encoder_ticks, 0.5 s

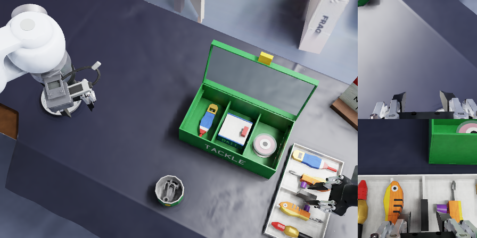R joints 45 40 -112 82 53 2 -52, 478 -247 42, 0 47 -88, 100 -1 0, 36. L joints -68 -22 101 -105 -8 -18 80, 414 339 201, 1 0 -100, -64 77 -1, 49. Camera 170 -13 1026, 35 15 -92, 38 -92 0
2558,2504,775,2979,2653,2069,1457,36,1273,1800,3195,849,1952,1844,2957,49

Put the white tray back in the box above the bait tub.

2546,2510,778,2976,2657,2067,1470,0,1273,1800,3195,849,1952,1844,2957,50
